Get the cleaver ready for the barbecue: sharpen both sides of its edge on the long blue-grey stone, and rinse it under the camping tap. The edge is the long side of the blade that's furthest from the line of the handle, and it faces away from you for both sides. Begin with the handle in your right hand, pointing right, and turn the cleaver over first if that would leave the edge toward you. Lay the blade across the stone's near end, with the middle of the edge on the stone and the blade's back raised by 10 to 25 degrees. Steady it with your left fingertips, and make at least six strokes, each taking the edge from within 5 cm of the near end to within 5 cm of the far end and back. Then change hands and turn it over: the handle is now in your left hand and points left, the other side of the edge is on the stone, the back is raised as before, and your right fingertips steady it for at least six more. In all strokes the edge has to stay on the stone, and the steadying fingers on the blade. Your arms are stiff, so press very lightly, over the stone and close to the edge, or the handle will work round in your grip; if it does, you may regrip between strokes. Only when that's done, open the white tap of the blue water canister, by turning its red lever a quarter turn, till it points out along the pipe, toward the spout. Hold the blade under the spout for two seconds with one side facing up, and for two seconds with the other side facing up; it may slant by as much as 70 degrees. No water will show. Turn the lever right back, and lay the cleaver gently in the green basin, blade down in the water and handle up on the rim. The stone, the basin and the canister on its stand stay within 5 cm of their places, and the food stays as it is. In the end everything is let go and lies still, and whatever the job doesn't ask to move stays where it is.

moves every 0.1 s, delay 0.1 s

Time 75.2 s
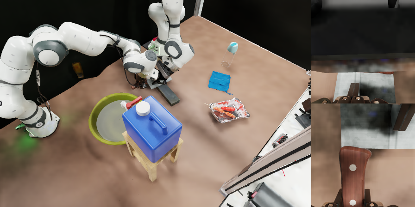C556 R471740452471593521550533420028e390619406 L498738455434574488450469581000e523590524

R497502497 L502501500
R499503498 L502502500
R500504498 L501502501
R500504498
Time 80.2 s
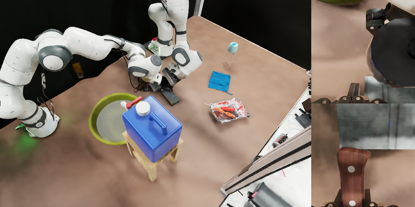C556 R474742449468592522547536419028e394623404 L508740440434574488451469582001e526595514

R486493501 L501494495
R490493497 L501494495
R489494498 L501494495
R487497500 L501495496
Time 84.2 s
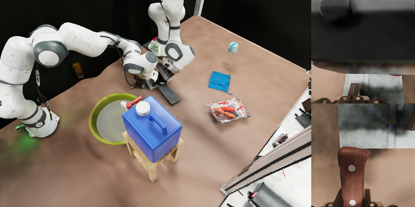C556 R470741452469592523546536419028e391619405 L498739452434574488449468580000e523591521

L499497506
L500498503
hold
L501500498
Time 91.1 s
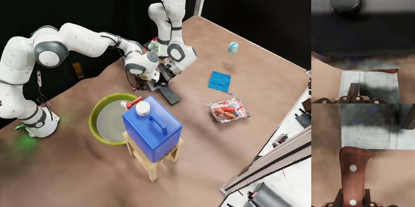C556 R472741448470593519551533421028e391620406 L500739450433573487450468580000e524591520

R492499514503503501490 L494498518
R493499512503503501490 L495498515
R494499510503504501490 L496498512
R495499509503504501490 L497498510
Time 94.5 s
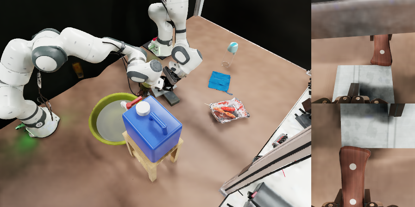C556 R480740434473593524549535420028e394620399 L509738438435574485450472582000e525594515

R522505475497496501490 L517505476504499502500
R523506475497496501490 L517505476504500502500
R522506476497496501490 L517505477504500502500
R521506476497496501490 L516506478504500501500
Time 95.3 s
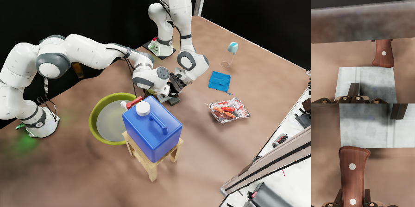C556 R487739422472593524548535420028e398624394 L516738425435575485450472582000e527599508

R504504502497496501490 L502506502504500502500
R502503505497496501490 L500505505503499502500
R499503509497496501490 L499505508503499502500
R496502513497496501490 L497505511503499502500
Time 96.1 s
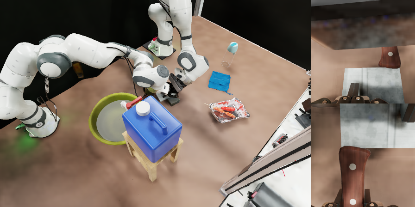C556 R486740425471593523550535421028e398625396 L516739427435574487450471581000e527599507

R487499522498498500490 L484500526
R486498522 L483499527
R486498522 L484499526
R486497522 L484499526
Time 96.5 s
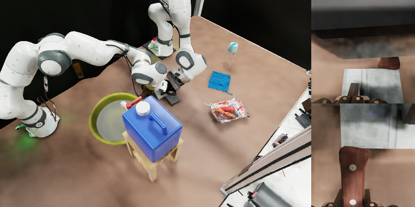C556 R483740431470593522551535421028e397624398 L512739432433574488450468581000e526598510

R486497523 L485499526
R486496523 L485499526
R486496524 L485499526
R486496524 L485499526
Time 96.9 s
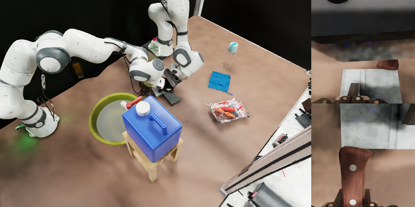C556 R479741436470593522551535421028e395623401 L509739438433574488450468581000e525595513

R486496524 L485499526
R486496524 L485499526
R486496524 L486499526
R487496523 L486499525
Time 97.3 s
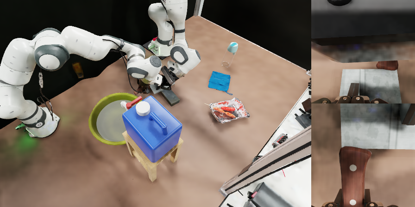C556 R476741442470593521551534421028e393621402 L505739444433573488450468581000e525593516

R490496518 L490499520
R491496517 L491499518
R493497515 L492499516
R493497514 L492499515
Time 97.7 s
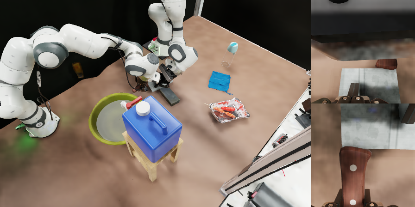C556 R473741446470593521551534421028e392620404 L502739449433573488450468581000e524592519

R494497514 L492499514
R494498514 L492499514
R494498514 L492498514
R494498514 L492498514
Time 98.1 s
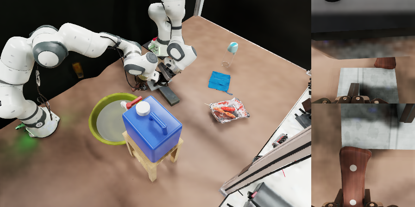C556 R471741448470593521551534421028e391619405 L500739451433573488450468581000e524591521

R495498512 L494498511
R496497510 L496498508
R498497508 L497499506
R498497507 L498499504
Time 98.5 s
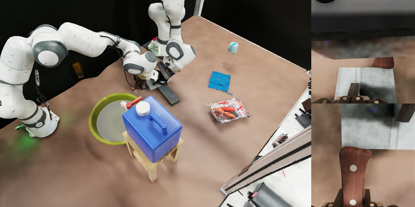C556 R470741450470593521551534421028e390619405 L499739454433573488450468581000e524590522

R499497507 L498499504
R499497507 L498499504
R499497506 L498499503
R499498505 L499499502
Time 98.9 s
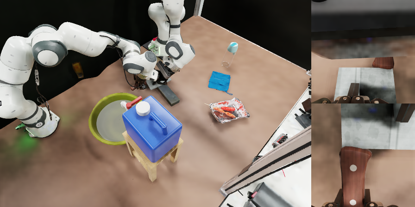C556 R470741451470593521551534421028e390619405 L499739454434574488450468580000e523590523

R500499502
L502499498
L502499498
L502499498
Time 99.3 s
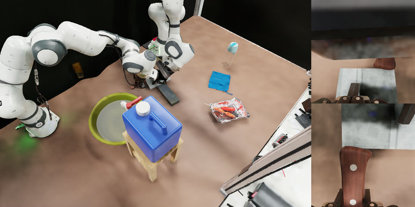C556 R469740452471593521551534421028e390618406 L498739455434574488450468580000e523590524

L502499498
L501499498
L500499498
hold
hold
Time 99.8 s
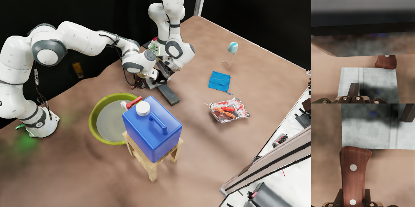C556 R470740452471593521551534421028e390618406 L499738455434574487449469580000e524590524

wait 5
R501501498 L501501499
R501501497 L501502498
R504501493 L503502496
R506501489 L504503493
R509502485 L507503489
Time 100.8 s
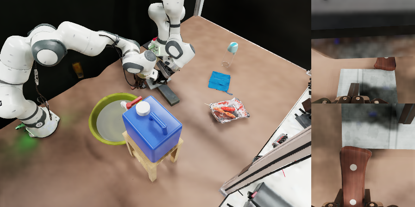C556 R470740451471593521551533421028e390618405 L499738454434574487449469580000e524590524

R512502481 L509504486
R514502478 L512506482
R516502477 L514507481
R517502477 L516508479503502500500
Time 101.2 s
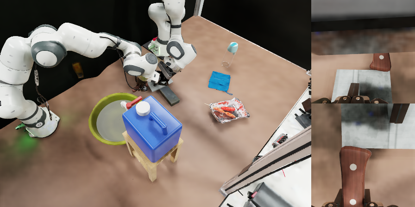C556 R473740445472594522550533420028e391618403 L501737449434574485449471581000e524590523

R517502478500497502490 L517508478503501500500
R518503479500497502490 L517509478504501500500
R519504479500497502490 L517509478504501500500
R519506479499497502490 L516509479504501500500
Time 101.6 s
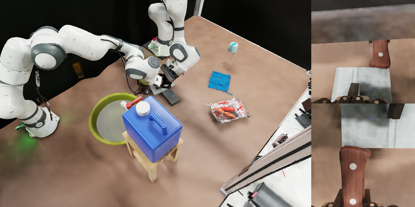C556 R477739438473594523550534420028e392619401 L506737442434574485449472581000e525592519

R519506479499497502490 L516509478504500500500
R519507479499496502490 L516509479504500500500
R519507479499496502490 L517509479504501500500
R520507478498496502490 L517509479504501500500
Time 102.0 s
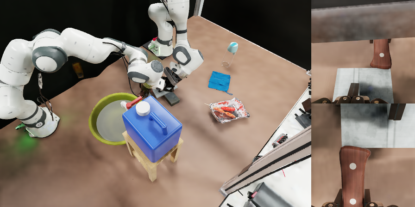C556 R481739431473593523550534420028e394620398 L510737435434574484449472581000e526594515

R520507477498497502490 L517509478504501500500
R519507477498497502490 L517510479505500500500
R519507477498496502490 L516510480505501500500
R515506481498496502490 L514510484505501500500
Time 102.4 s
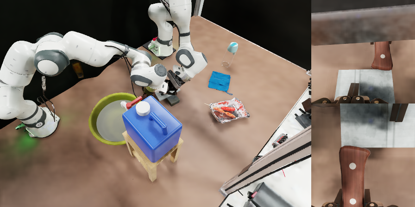C556 R486739425473593524549534420028e397623396 L514736429434574484449472581000e527597511

R513506486498496502490 L512510487504501500500
R508506493498496502490 L508511494504501500500
R504505498497496502490 L505511499504501500500
R501505502497496502490 L502511504505501500500
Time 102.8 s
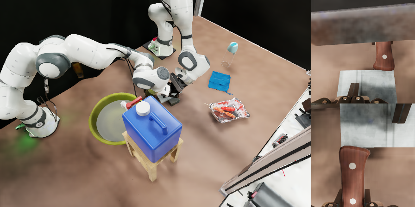C556 R488739421473593524549535420028e398624395 L517737424434574484449472582000e528599508

R499504505497496502490 L500510507504501500500
R496504509497496502490 L498508510504501500500
R494503513497496502490 L496507512504501500500
R491503516497496502490 L494507517504501500500
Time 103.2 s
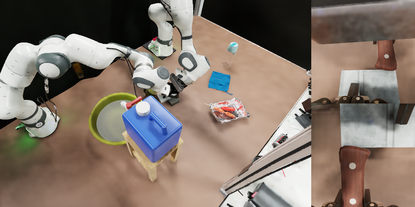C556 R488739422473593524550535421028e398625395 L517738425434574485449471581000e528599507

R490503517497497502490 L491506520504501500500
R487502519497498502490 L488504524503501500500
R485502519497498502490 L486502526
R484502520498499502490 L485500527
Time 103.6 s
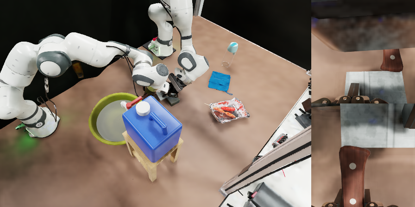C556 R486739427472593523551535421028e398624397 L515739428433573487450469581000e528599508

R483501521 L484500528
R482500522 L485500528
R482500523 L485500527
R481499523 L486501527
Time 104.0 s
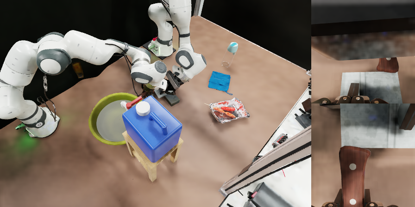C556 R483740432471593522551535421028e396624399 L511739434432573488451468581000e527597511

R481499524 L486501527
R481499524 L486501527
R482499524 L486501527
R482499524 L486501527
